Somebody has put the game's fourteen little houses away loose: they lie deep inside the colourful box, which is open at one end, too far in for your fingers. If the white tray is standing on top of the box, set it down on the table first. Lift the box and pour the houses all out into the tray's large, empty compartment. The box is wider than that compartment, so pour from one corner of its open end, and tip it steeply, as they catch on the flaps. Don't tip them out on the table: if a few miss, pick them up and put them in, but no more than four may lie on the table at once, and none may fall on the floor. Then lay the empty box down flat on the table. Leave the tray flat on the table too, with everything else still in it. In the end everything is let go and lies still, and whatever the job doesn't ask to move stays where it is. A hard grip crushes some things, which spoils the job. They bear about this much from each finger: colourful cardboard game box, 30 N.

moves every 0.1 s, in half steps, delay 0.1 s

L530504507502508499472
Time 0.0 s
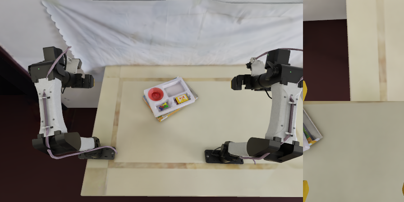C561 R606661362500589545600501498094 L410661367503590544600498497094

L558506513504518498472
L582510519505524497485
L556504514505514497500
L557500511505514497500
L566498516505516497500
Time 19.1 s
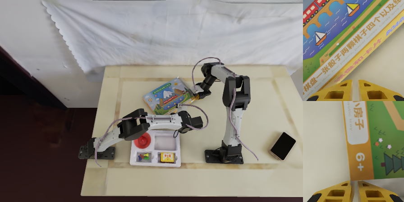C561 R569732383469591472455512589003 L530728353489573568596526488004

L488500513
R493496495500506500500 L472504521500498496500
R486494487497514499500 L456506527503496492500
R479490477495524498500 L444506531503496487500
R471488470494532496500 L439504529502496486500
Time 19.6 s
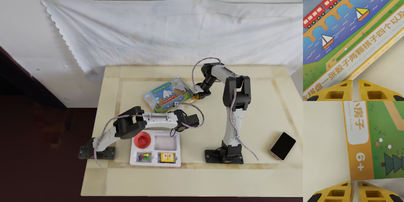C561 R568732383468591474458511590003 L526728356494572569597519489004

R466484464492538497500 L433506532503496483500
R466482459490544498500 L432508535502496481500
R465482457491548500500 L434512534500496482500
R467484456493552499500 L437514535498498483500
R464484456494552501500 L443518534497498481500
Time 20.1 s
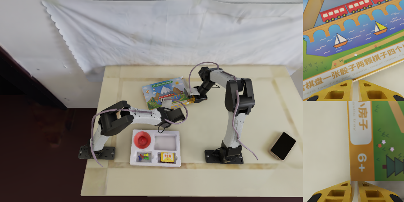C561 R562732377463591480479513597003 L514726364505568573600500493004

R463482454492554502500 L448520534494500480500
R463482454490554503500 L456524533492500479500
R463482454491554505500 L463524533491502478500
R461484455491554505500 L471526531490502476500
R460484453491554505500 L475526526488504477500
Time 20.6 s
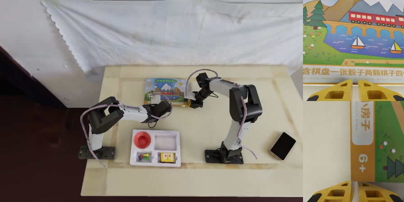C561 R555732369460591492508512599003 L505726373516564575598479497004

R461484455491554505500 L483526524485506476500
R464484456491554505500 L490526525485506474500
R465486457491554505500 L498524523484506472500
R465488457491554505500 L503524519483506471500
R477490469493540504500 L506524508483508480500
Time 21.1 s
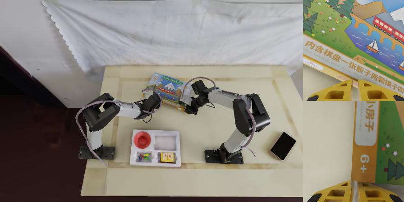C561 R546731360458591506539513591003 L501726382529562573591459499004

R481490472493538504500 L511526503484506481500
R484492477495536503500 L514524502484506481500
R480492474495534503500 L513526503484504481500
R483492480496528505500 L510528502483504484500
R486492482496526505500 L511530499484504486500
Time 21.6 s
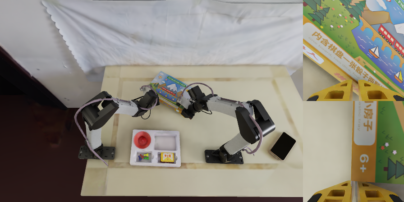C561 R543730356460591512555513583003 L502725384536561570586449500004

R488492481496522505500 L513532498485504488500
R486492480496522505500 L513532498485504488500
R483492480496520506500 L511534499486504489500
R484492481496520506500 L511536499486504489500
R488492486496514506500 L510538497486504494500
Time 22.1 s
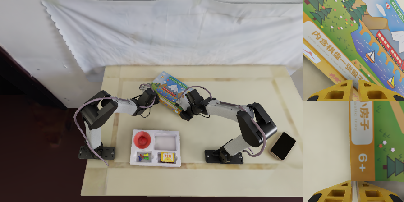C561 R541731354462591517565513575003 L503724386542560569581442501004

R493490490498508505500 L506542495487502497500
R494492492498504505500 L505544493488502499500
R494492492498502505500 L505544493487504502500
R494492492 L505546493487504502500
R492490493498500505500 L504542494488502504500
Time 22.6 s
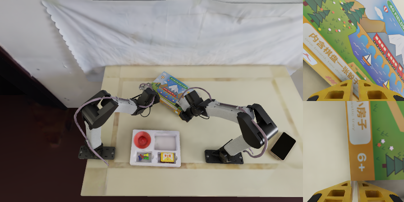C561 R541731353464592518569513571003 L504724386544559567579439501004

R488486495499500507500 L500534496491502505500
R487486497499498507500 L495532494492500506500
R488488499501498506500 L493532490492502506500
R490488498501496506500 L491530491494500505500
R490490498501496506500 L491530491492500506500
